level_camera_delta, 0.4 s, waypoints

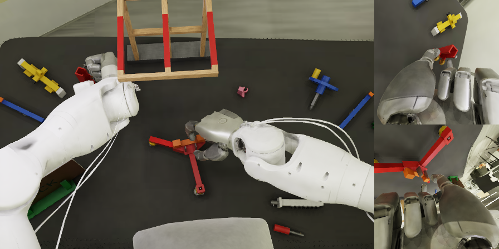R 20 903 252, -38 92 -9, 26 1 -97, 25, tips -49 -74 197, -45 -105 196, -28 -73 100, -8 -77 94, 10 -85 84. L -266 927 451, -82 50 28, 32 0 95, 33, tips -51 71 195, -49 113 193, -28 77 99, -7 79 94, 11 85 83. Camera 1015, 0 95 32, 100 0 0

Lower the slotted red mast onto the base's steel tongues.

R500500500500500500503t500499500i500501500m500500500 L493505502500500500503i500500500
